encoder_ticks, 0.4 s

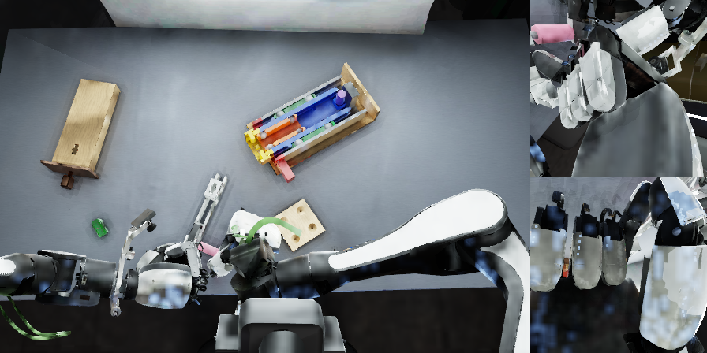R joints -32 -105 53 115 80 -102, 247 116 31, -1 84 -54, -74 36 57, 0, tips 39 84 65, 40 60 70, 25 72 4, 39 72 -9, 55 69 -26. L joints 80 -55 55 54 -58 111, 263 175 24, 23 -6 -97, -40 -92 -4, 10, tips 31 -87 66, 31 -52 66, 17 -69 6, 32 -69 -7, 46 -70 -20. Camera 155 8 867, 29 2 -96, 0 -100 -2
1680,856,2656,3356,2954,889,0,39,84,65,40,60,70,25,72,4,39,72,-9,55,69,-26,2954,1420,2674,2666,1385,3309,10,31,-87,66,31,-52,66,17,-69,6,32,-69,-7,46,-70,-20

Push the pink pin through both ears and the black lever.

1665,896,2607,3343,2952,900,0,39,84,65,40,60,70,25,72,4,39,72,-9,54,69,-26,2954,1410,2672,2666,1380,3310,0,31,-87,66,31,-52,66,17,-69,6,32,-69,-7,46,-70,-20
